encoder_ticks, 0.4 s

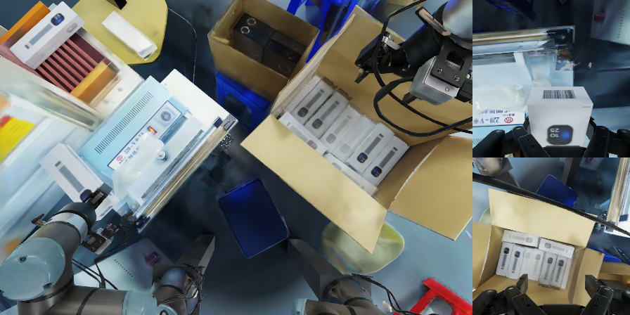R joints 85 -84 79 -84 -90 21, 543 -183 368, 0 0 -100, 44 90 0, 88. L joints 88 -125 148 -131 -71 -47, 293 484 157, 29 33 -90, -75 66 0, 77. Camera 343 73 780, 14 3 -99, 5 -100 -2
3017,1094,2941,1087,1022,2292,88,3055,625,3737,557,1244,1518,77

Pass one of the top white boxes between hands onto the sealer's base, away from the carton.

3017,1094,2941,1087,1022,2292,88,3097,603,3763,556,1245,1514,61
